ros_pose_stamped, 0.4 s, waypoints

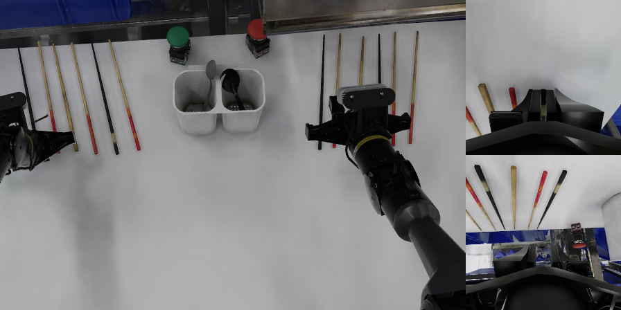R 498 -213 106, 80 15 -57, -14 99 6, 20. L 441 318 15, 28 8 -96, -27 96 0, 5. Camera 108 -30 1019, 31 0 -95, 1 -100 0
right_pose: {position: {x: 0.4980, y: -0.2129, z: 0.1056}, orientation: {x: -0.048, y: 0.886, z: 0.060, w: 0.457}}
right_gripper: {position: 0.0201}
left_pose: {position: {x: 0.4415, y: 0.3179, z: 0.0149}, orientation: {x: -0.137, y: 0.980, z: 0.018, w: 0.145}}
left_gripper: {position: 0.0046}

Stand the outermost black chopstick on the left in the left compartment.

right_pose: {position: {x: 0.4807, y: -0.3160, z: 0.0494}, orientation: {x: 0.056, y: 0.977, z: -0.001, w: 0.207}}
right_gripper: {position: 0.0192}
left_pose: {position: {x: 0.4402, y: 0.2861, z: 0.0692}, orientation: {x: -0.212, y: 0.962, z: -0.054, w: 0.167}}
left_gripper: {position: 0.0000}
